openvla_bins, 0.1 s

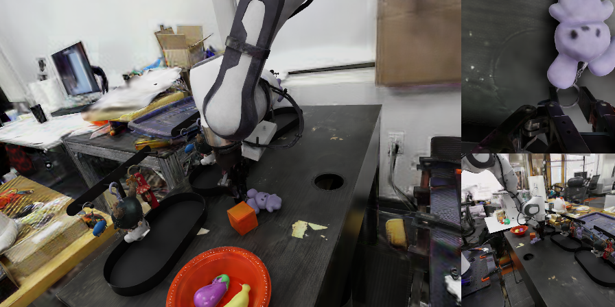R 27 110 709, 23 86 46, -40 51 -76, 29. Camera 449, -22 -86 -46

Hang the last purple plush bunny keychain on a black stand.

128 119 123 130 126 131 0
